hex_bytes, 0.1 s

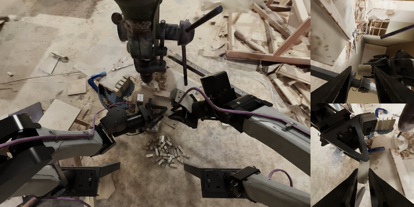R 70 484 136, -73 68 6, 28 22 93, 22. L 32 494 145, 90 21 37, 14 -97 20, 48. Camera 612, 1 94 35, 100 -1 0

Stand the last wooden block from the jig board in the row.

800800800800800800DC98027FA7FF8088057FD81E
